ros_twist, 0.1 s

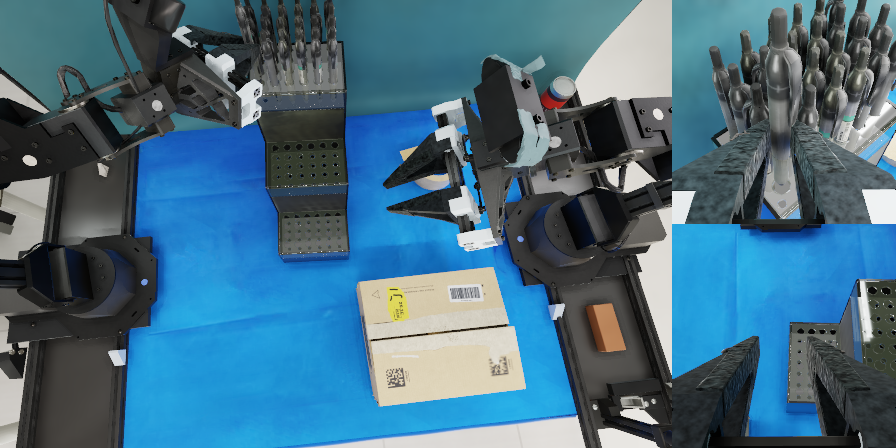R -3 -66 392, 1 87 -49, 100 -1 0, 26. L 199 88 413, 69 -65 -33, -69 -73 -1, 8. Camera -146 18 779, 29 -3 -96, -11 -99 0

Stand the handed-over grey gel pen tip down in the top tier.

right_twist: {linear: {x: 0.000, y: 0.000, z: 0.000}, angular: {x: 0.00, y: 0.00, z: 0.00}}
right_gripper: {position: 0.027}
left_twist: {linear: {x: -0.002, y: -0.002, z: 0.003}, angular: {x: 0.00, y: 0.00, z: 0.00}}
left_gripper: {position: 0.000}
